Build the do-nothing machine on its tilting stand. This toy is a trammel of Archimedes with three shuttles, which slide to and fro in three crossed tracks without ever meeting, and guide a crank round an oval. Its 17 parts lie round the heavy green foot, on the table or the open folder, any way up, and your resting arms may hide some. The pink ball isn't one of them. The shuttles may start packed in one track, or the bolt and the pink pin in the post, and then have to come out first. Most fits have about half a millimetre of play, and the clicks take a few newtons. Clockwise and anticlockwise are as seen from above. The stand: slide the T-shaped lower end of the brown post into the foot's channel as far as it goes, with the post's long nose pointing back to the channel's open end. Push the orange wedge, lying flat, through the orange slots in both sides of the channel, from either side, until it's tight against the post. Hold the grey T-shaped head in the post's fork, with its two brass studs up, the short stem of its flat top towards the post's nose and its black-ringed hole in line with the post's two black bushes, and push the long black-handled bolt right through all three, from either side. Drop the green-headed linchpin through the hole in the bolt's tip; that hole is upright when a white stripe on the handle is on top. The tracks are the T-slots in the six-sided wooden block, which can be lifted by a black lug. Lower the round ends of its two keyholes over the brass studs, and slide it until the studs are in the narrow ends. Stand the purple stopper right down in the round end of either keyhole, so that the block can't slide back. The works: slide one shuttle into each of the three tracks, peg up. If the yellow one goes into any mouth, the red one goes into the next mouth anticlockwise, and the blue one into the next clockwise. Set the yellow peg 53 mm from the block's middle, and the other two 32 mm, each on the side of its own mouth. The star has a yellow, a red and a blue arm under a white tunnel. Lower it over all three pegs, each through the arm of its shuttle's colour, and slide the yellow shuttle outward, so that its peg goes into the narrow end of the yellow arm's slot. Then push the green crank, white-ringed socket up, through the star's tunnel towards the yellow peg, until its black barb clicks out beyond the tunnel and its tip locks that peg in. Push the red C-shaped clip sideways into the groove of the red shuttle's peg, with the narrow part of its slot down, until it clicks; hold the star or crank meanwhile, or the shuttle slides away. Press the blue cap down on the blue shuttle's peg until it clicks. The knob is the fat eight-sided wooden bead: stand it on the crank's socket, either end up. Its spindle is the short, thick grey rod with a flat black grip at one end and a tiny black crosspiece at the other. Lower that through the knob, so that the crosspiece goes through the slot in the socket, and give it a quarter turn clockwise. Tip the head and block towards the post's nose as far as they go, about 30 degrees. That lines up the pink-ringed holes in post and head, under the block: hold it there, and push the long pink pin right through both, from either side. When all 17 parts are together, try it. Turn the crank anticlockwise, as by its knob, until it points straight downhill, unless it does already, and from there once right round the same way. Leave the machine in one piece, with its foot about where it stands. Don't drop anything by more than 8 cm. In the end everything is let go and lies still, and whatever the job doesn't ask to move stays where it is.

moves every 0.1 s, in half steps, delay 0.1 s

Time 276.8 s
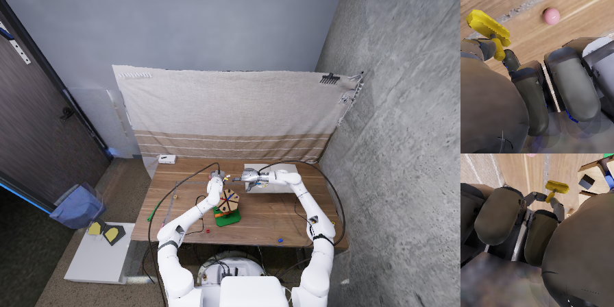C548 R522760415468594507577530444093e610722327 L492777429499600504472496596008e432735323

L506510486
L504510486
L502506492
L503502496
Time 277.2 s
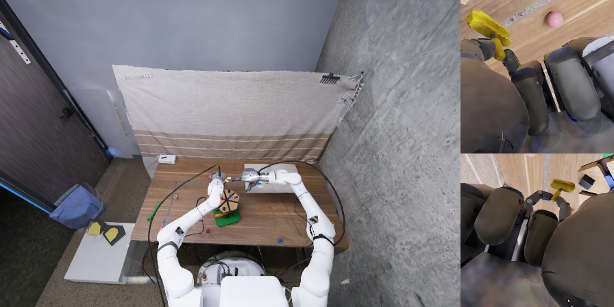C548 R522760415468594507577530444093e610722327 L492779427499600504472496596008e431736322

hold
hold
L502500495
L502502492500498500494
L502502490
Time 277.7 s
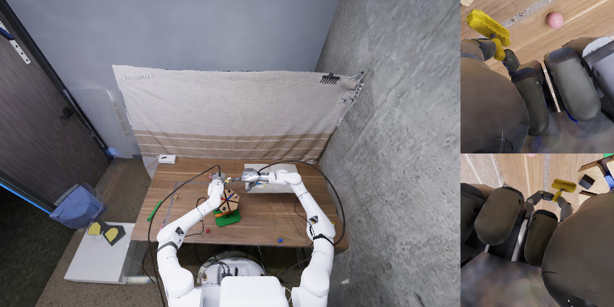C548 R522760415468594507577530444093e610722327 L492778426499600504472496596008e431736322

L503504489
L505502488
L502502487
L503502489
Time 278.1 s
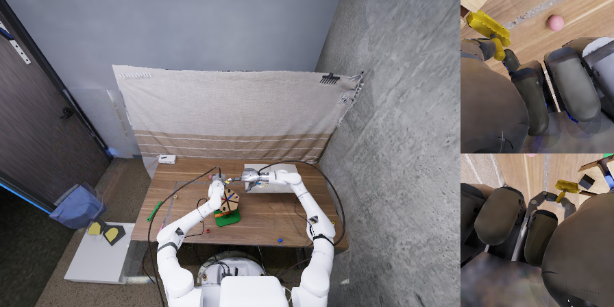C548 R522760415468594507577530444093e610722327 L493779424499600504471496596008e431737321

L503502489
L502502492
L503502496
hold
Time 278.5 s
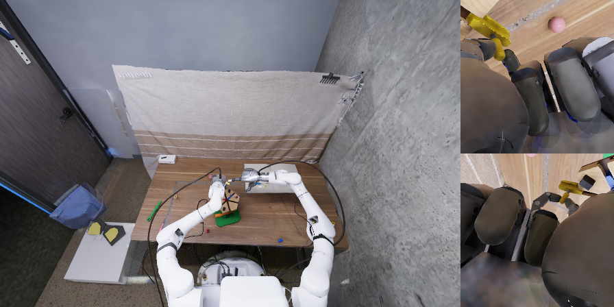C548 R522760415468594507577530444093e610722327 L493779423499600504472496596008e430737321

hold
L504502486
L506502474501498497494
L510502468
L509502470
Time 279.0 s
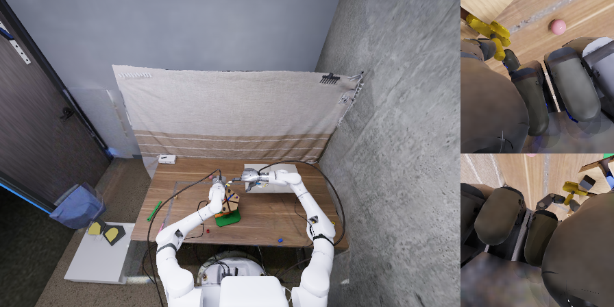C548 R522760415468594507577530444093e610722327 L494779419500600504470496595008e430738320

L508500477
L507500483
L506500486
L506500486
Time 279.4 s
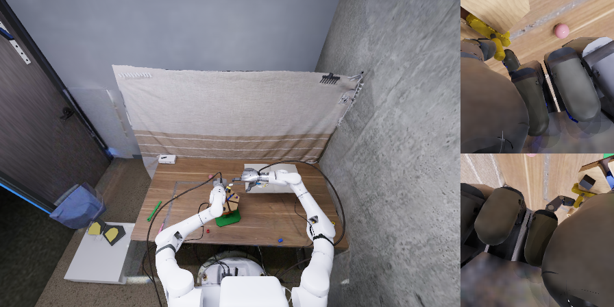C548 R522760415468594507577530444093e610722327 L495779416500600504470496595008e429739319

L504500486
L506502486
L506502486
L504500491
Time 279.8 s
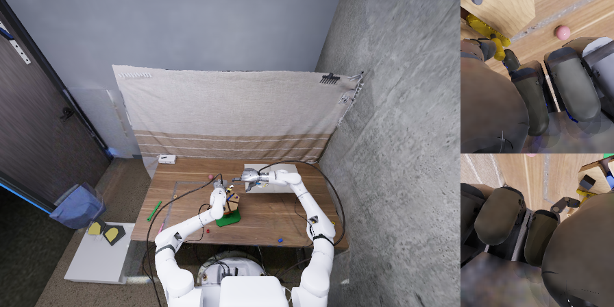C548 R522760415468594507577530444093e610722327 L496779413500600504470496595008e428739318

L503500496
hold
hold
L502500499500502500525
L502500499500502500525
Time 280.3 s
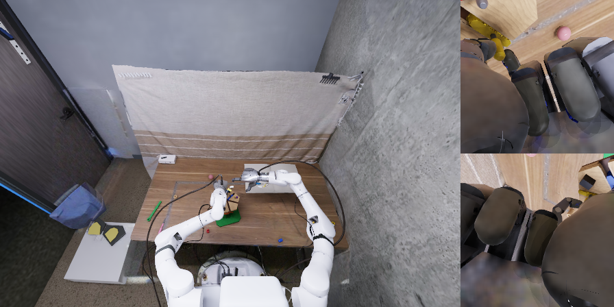C548 R522760415468594507577530444093e610722327 L496779413500600504471496596012e428739318

L500500500500500500517
hold
hold
hold
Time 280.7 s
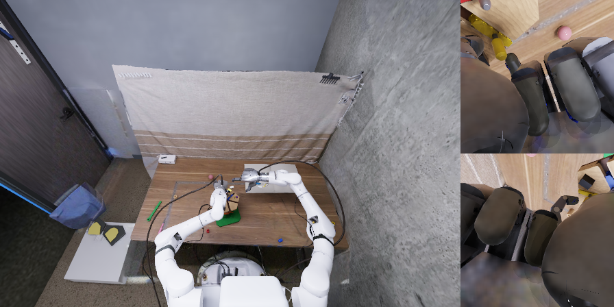C548 R522760415468594507577530444093e610722327 L496779413500600504471496596028e428737319

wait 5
Le490474512
Le483448523
L498496501e478432527
Le483426527
L493500499e484420529
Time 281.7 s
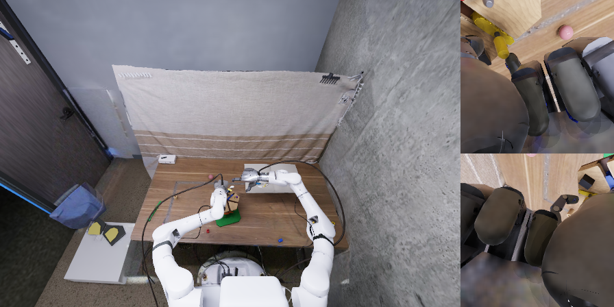C548 R522760415468594507577530444093e610722327 L498779412501600504472497596028e426729322

L487502500e486412528
L482502500e489408526
L481502499e494402526
L480504497e497402524
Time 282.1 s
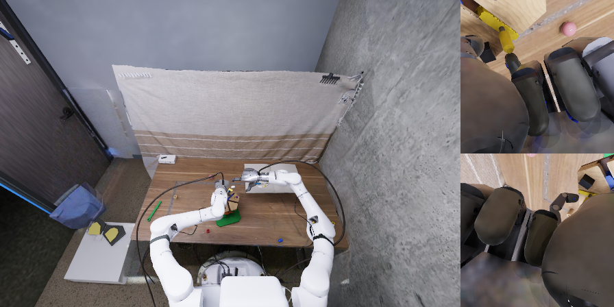C548 R522760415468594507577530444093e610722327 L499778413501600504472496596028e425720326

L483506498
L480506497
L482508496e499436514
L482510496e498436513
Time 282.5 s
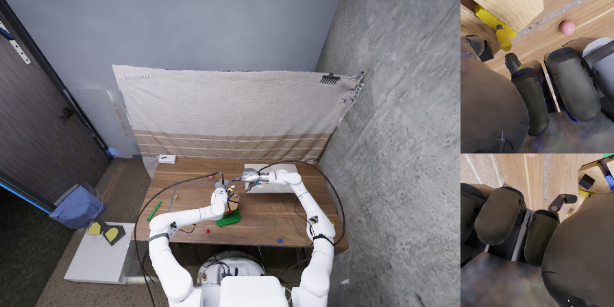C548 R522760415468594507577530444093e610722327 L499778413501600504473496596028e425716327

L480506497
L479504495
L486506496e498464505
L489506497e498470505
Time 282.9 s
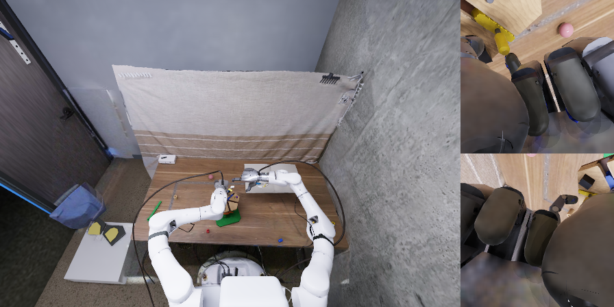C548 R522760415468594507577530444093e610722327 L498779412500600504472496596028e425712328

L491500500
hold
L498506496
hold
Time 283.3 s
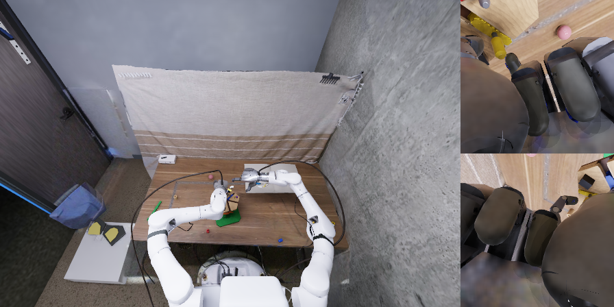C548 R522760415468594507577530444093e610722327 L497779413500600504471496596028e424710328

hold
hold
hold
hold
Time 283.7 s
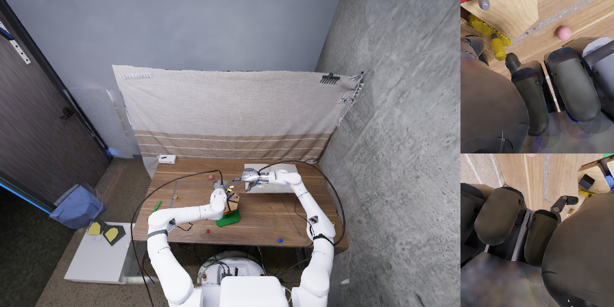C548 R522760415468594507577530444093e611722326 L496779413500600504471496596028e424709328

R526510489500510504465 L500478500
R552520479499520507465 L500456500
R553528481497516504486 L501460502
R556534477496518502500 L499464498500500500540
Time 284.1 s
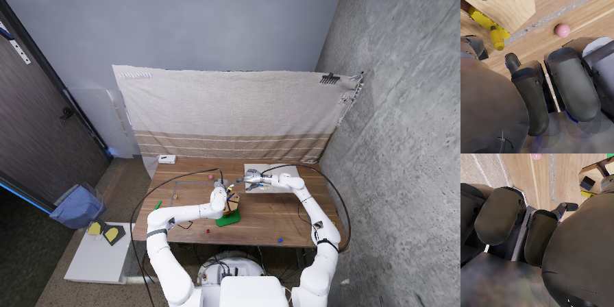C548 R528762413465593510571533438056e618726319 L497773413500600504471496596028e424705329

R559528475497522506500 L498462492496500500540
R567534473497522506500 L497456495498500501540
R570540470497522506500 L498448488496502502528
R569536468497524506500 L499446473492502502516
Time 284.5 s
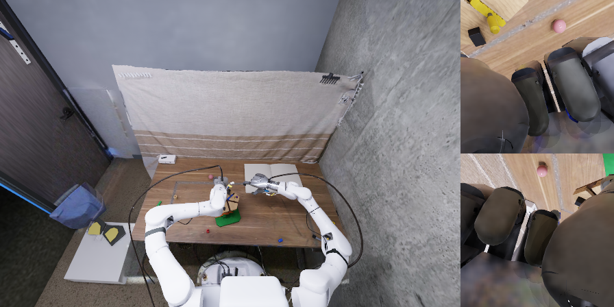C548 R538765409461591514559536428056e628729307 L497767410499600501471499596088e424699329

R569536468496524505500 L500444475492502502500
R569538468497524506500 L501440472490502503500
R571538467497524506500 L500436466488502502500
R568540466494522506500 L504434469490504503500
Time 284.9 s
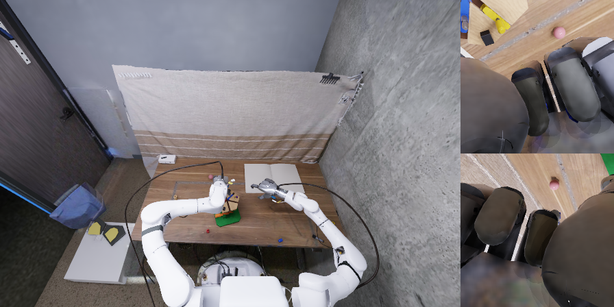C548 R551769405458589520543539419056e637727293 L497756403497600492473507596092e423689328

R567540464494522506500 L502434470490504503500
R570538465496524505500 L502436465488502504500
R568540466496522505500 L504436469490502503500
R565542465496522505500e517462448 L506442472492504502500
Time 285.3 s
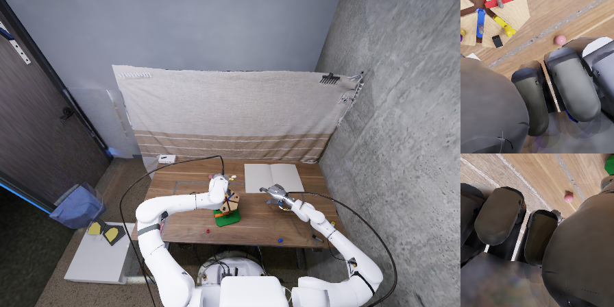C548 R563774400456586526527540412056e642721281 L497744396495599484474515595092e423678326

R570542465496524505500e514460450 L504446473490504503500
R562542463494522506500 L503452476492502502500
R562548458493520504500 L502470490
R564546459492522506500 L501488497
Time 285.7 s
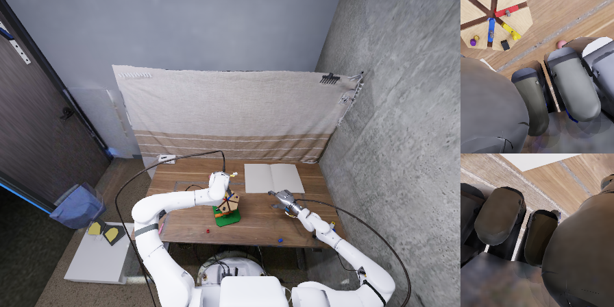C548 R576778396456584532511540409056e644716271 L498736392494597479475519595092e424671325

R562546460492522506500e497530431 Le503488496
R566548458492524506500e493562415 Le503488496
R572542461493528513500
R565532470497526511500
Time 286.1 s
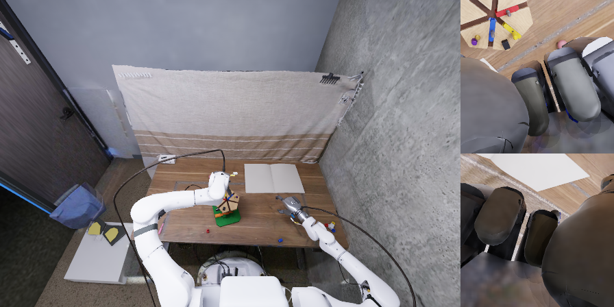C548 R588784390458583536495537407056e643722259 L498736391494597479475519595092e424670324

R564530471497526511500e481548431
R563528469497526511500e479546432
R562526472497524511500
R562524472498524510500
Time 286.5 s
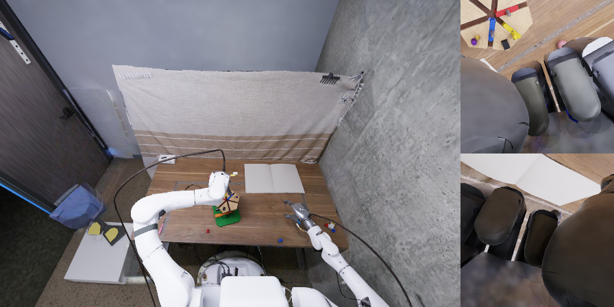C548 R600789385459581541478535409056e640729247 L498736391494597479475519595092e424670324

R565526472498526510500
R562526472496524509500
R560526473496522509500 Le503488496
R565526472498524508500 Le503486496
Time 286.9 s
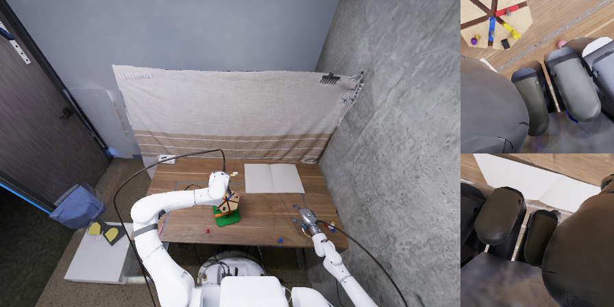C548 R612794380461580546461531413056e638732239 L498736391494597478475520595092e424669324

R563526473498524508500
R562526472498524508500
R566524471498526510500
R565526472498524508500e477522469
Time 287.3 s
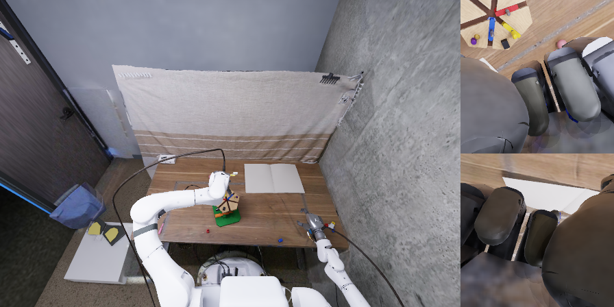C548 R624798375464578552445528421056e634735233 L498736391493597479475519595092e424668323

R565526472498524508500
R566524474498526510500
R562520476498524508500
R562520476499524507500
